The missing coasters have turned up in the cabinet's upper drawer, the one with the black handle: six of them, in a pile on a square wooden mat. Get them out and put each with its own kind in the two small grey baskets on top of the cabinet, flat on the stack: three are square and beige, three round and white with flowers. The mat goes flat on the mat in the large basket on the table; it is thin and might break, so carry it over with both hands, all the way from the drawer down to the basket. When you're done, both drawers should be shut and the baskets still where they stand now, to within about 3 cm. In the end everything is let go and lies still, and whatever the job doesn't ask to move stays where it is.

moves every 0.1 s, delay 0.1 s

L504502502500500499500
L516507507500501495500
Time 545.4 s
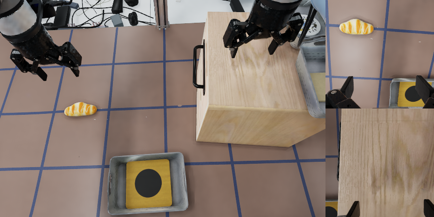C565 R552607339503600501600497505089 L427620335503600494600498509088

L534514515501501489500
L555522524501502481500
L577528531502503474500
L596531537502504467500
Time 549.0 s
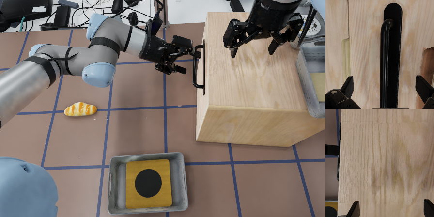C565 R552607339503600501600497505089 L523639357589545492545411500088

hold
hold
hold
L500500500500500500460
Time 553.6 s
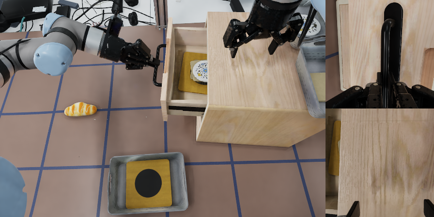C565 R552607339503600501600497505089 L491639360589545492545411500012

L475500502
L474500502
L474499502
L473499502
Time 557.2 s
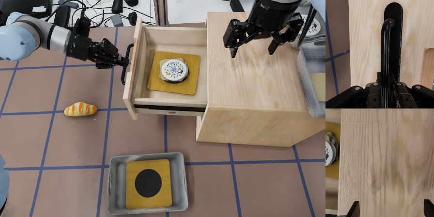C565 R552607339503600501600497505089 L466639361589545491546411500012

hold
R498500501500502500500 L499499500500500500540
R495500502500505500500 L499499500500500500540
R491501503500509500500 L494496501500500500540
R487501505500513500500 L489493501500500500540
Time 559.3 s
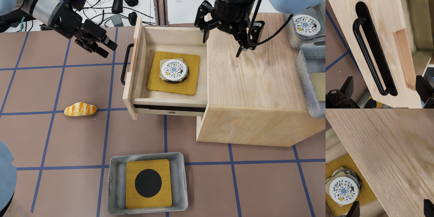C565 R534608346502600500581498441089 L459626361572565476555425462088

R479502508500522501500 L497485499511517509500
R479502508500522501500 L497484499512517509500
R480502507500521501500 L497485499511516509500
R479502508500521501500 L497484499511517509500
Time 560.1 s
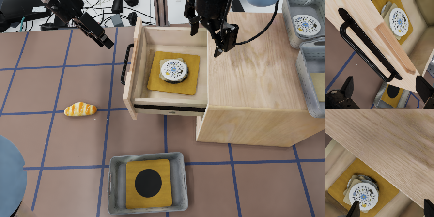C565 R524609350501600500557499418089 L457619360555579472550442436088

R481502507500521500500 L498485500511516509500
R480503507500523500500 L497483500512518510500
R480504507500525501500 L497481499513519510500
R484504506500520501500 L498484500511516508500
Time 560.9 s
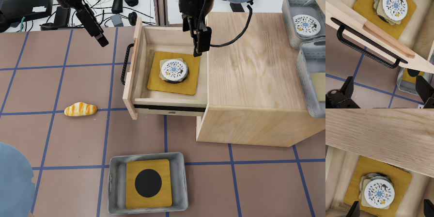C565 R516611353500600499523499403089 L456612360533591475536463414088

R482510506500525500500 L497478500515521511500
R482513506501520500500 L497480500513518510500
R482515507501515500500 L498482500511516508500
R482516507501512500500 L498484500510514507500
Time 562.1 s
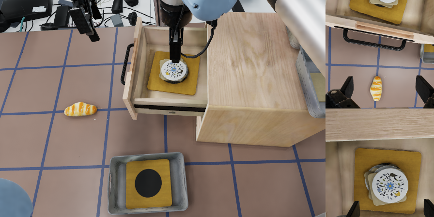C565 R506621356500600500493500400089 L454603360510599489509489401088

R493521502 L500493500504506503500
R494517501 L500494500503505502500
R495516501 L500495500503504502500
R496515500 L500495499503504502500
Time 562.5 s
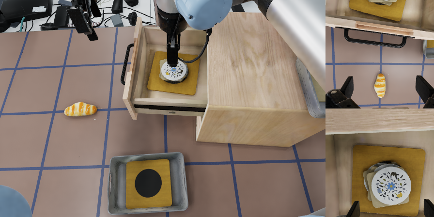C565 R504627357500600500493500400089 L454602360507599492504492400088

R497514500 L500495499503503502500
R498514500 L500495499503503502500
R498513500 L500496499503503502500
R498512500 L500496499502503502500
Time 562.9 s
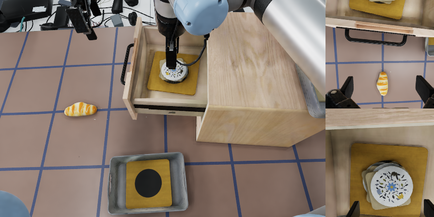C565 R504629357500600500493500400089 L454601360505600494502494400088

R498511500 L500496499502503501500
R499510500 L500496500502503501500
R499509500 L500497500502503501500
R499509500 L500497500
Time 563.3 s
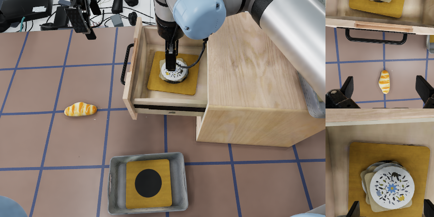C565 R503632357500600500493500400089 L454600360504600495499495400088

R499508500 L500498500
R499507500 L500498499
R499507500 L501498499501501501500
R499506500 L501498500
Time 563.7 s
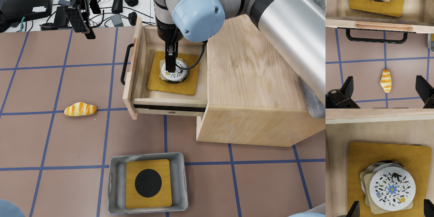C565 R503633357500600500493500400089 L454600360503600496498496400088

R499506500 L500498500
R499506500 L500499500501501501500
R499506500
R499506500 L500499500
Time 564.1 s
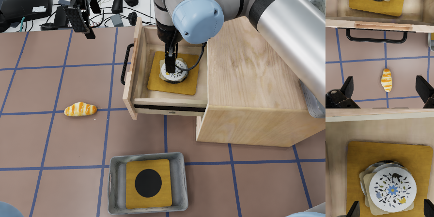C565 R503634357500600500493500400089 L454599359502600497497497400088

R499505500
R499504500 L500499500501502501500
R499503499 L500498500502503501500
R499502499 L499497500502504501500
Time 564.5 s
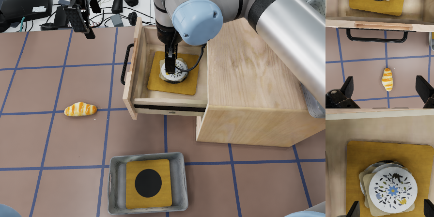C565 R503635357500600500493500400089 L454599359502600498496498400088

L499496500502504502500
L499497500502503501500
L500498500
hold
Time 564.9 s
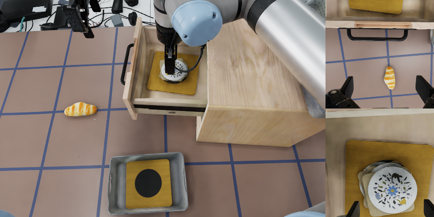C565 R503636357500600500493500400089 L453598359500600499493500400088

hold
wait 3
R503509499
R506525497
R509533495
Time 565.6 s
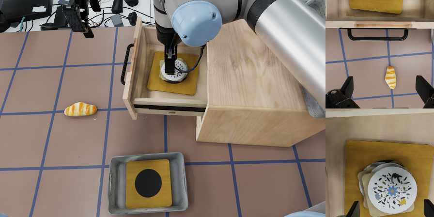C565 R503637356500600500493500400089 L453598359500600500492500400088

R508529496
R506519497
R504510498
R502504499
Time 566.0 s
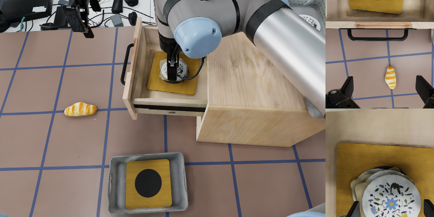C565 R504644355500600500493500400089 L454598359500600500492500400088

hold
hold
R501498500
R501498500
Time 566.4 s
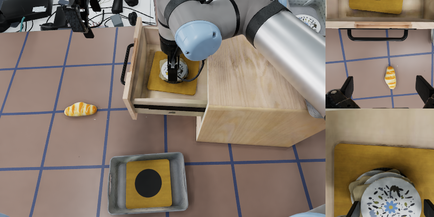C565 R505645355500600500493500400089 L454598359500600500492500400088

hold
hold
hold
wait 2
R500501500499500500487
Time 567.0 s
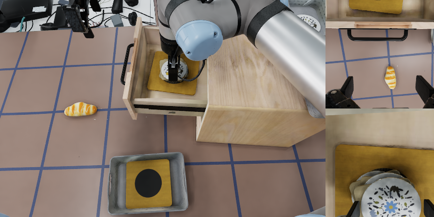C565 R505644355500600500493500400089 L454598359500600500492500400088

R500500500499500500487
R500500500500500500487
hold
R500502500500500500495
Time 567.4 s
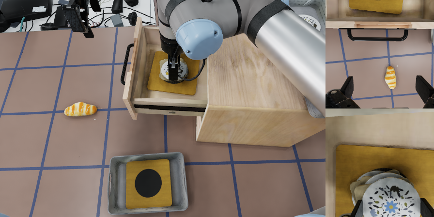C565 R505644355500600500493500400079 L454598359500600500492500400088

R500502499
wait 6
R500494499
R500486499
R500469499
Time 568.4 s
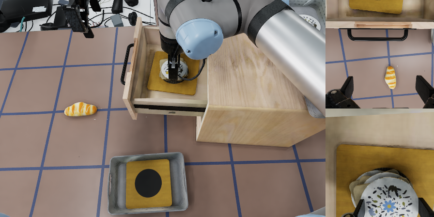C565 R505643355500600500493500400076 L454598359500600500492500400088

R500453500
R503435500
R506422501
R523421503
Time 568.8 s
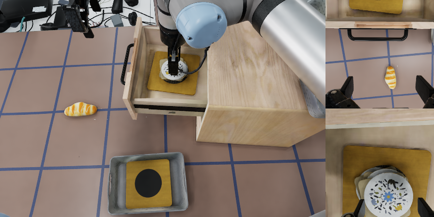C565 R505634355500600500493500400076 L454598359500600500492500400088

R540424506
R543442506
R540458505
R534472504
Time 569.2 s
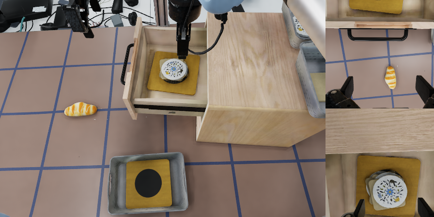C565 R514615357500600500493500400076 L454598359500600500492500400088

R529481503
R526486503
R525488503
R524489504
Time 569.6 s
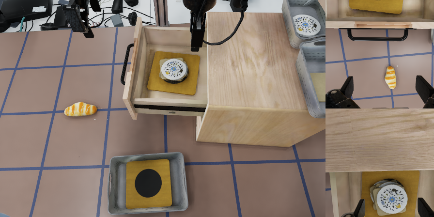C565 R520612357500600500493500400076 L454598359500600500492500400088

R523490503
R522490503
R522491503
R523490503
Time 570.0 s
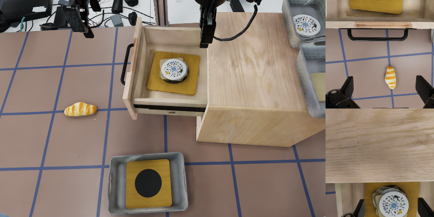C565 R526609358500600500493500400076 L454598359500600500492500400088

R523490504
R523490504
R523490504
R523490503
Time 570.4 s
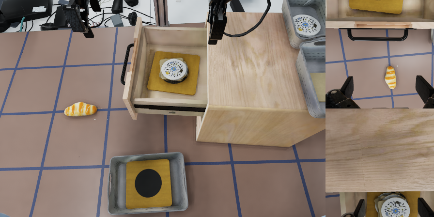C565 R531608359500600500493500400076 L454598359500600500492500400088

R523491503
R523491503
R523491503
R523490503
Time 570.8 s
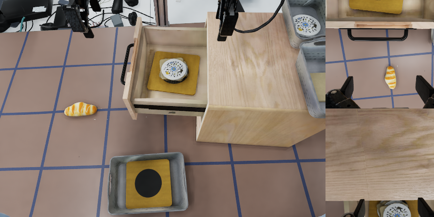C565 R537605360500600500493500400076 L454598359500600500492500400088

R523490503
R523490503
R523490503
R523490503
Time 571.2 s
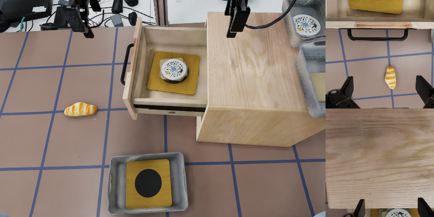C565 R542604361500600500493500400076 L454598359500600500492500400088

R522490503
R523490503
R523490504
R523491504
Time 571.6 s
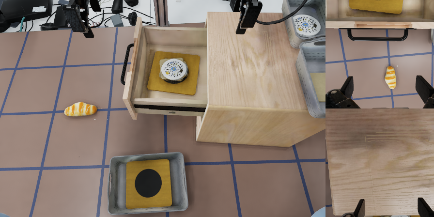C565 R547602362500600500493500400076 L454598359500600500492500400088

R523491504
R523491503
R523490503
R523490503
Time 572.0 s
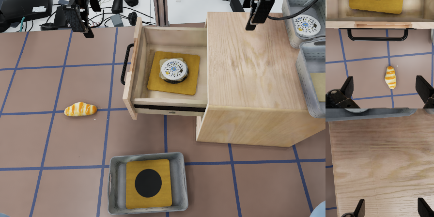C565 R553600363500600500493500400076 L454598359500600500492500400088

R522490503
R523490503
R522491503
R522491503
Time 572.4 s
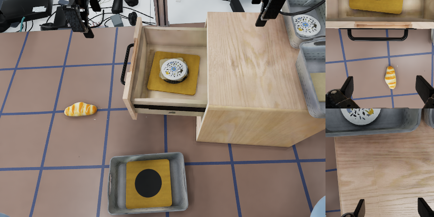C565 R558598363500600500493500400076 L454598359500600500492500400088

R521492503
R519492503
R518493503
R516494503
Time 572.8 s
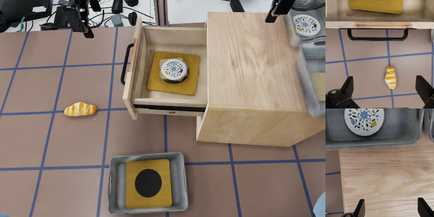C565 R564595364500600500493500400076 L454598359500600500492500400088

R515496503
R513496502
R512497502
R509498502
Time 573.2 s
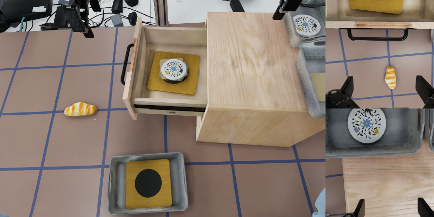C565 R567594365500600500493500400076 L454598359500600500492500400088

R508498502
R507498502
R507498502
R507498501
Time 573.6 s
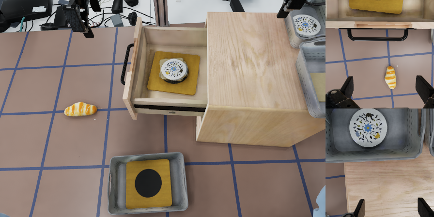C565 R569593365500600500493500400076 L454598359500600500492500400088

R506498501
R506498501
R505499501
R505499501
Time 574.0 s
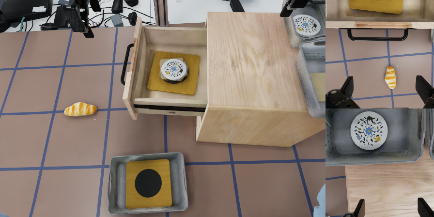C565 R570593365500600500493500400076 L454598359500600500492500400088

R505499501
R504499501
R504499501
R504499501
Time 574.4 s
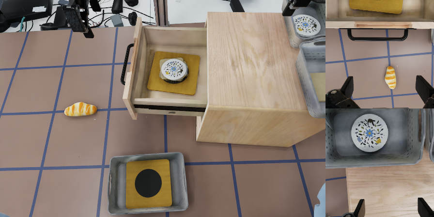C565 R571593365500600500493500400076 L454598359500600500492500400088

R504499501
R504499501
R504500502
R504500502
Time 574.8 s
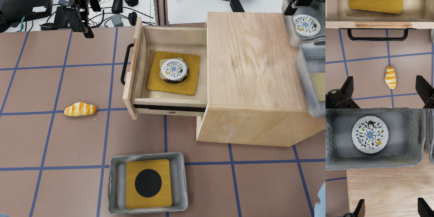C565 R572592365500600500493500400076 L454598359500600500492500400088

R504500502
R504500501
R503500501
hold
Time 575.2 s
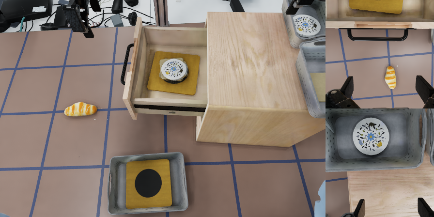C565 R573592366500600500493500400076 L454598359500600500492500400088

hold
hold
hold
R494502499500500500513
R488503498500500500513
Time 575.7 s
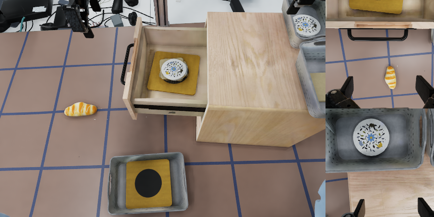C565 R574592366500600500493500400076 L454598359500600500492500400088

R483505498500500500513
R478506497500500500513
R477506496
R476506496
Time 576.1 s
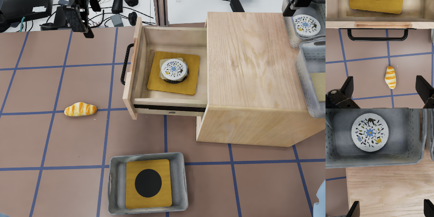C565 R570593366500600500493500400089 L454598359500600500492500400088

R475505495
R475505495
R475505495
R475505495
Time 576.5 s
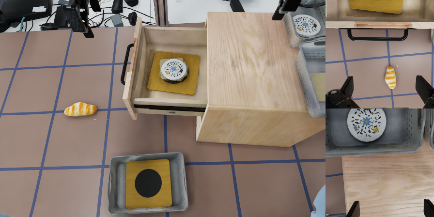C565 R565595365500600500493500400089 L454598359500600500492500400088

R475505495
R475505496
R480504496
R481504496
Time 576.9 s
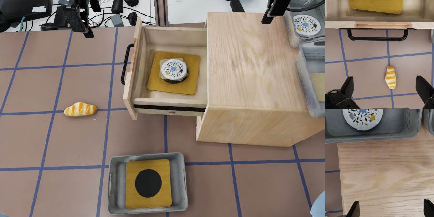C565 R559596364500600500493500400089 L454598359500600500492500400088

R480505496
R479505496
R477505496
R476505496
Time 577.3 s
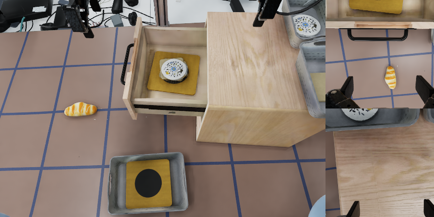C565 R554598363500600500493500400089 L454598359500600500492500400088

R476505496
R476506496
R479506496
R479506496
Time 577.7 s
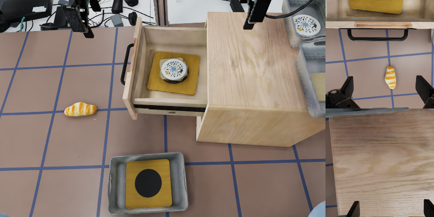C565 R549599362500600500493500400089 L454598359500600500492500400088

R479507496
R478507496
R477507496
R476507496
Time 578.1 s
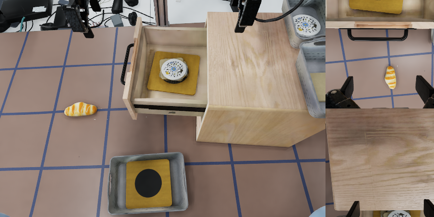C565 R544600361500600500493500400089 L454598359500600500492500400088

R476508496
R475508496
R479507497
R479507497
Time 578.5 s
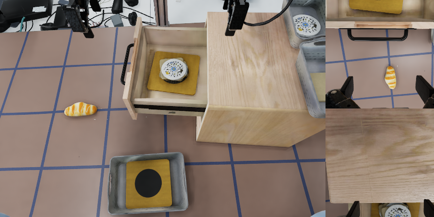C565 R538602360500600500493500400089 L454598359500600500492500400088

R479506497
R478507497
R477507496
R476507496
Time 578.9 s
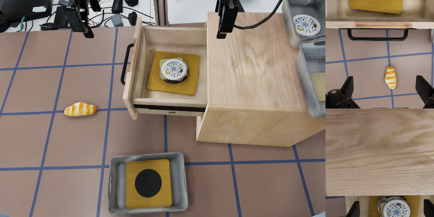C565 R533603360500600500493500400089 L454598359500600500492500400088

R476508496
R475508496
R479507497
R479507497
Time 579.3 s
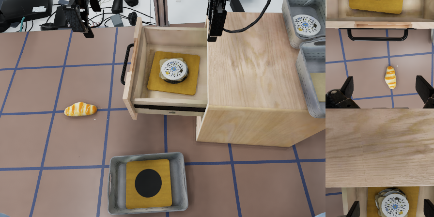C565 R528605359500600500493500400089 L454598359500600500492500400088

R479508496
R478508496
R478509496
R477510496
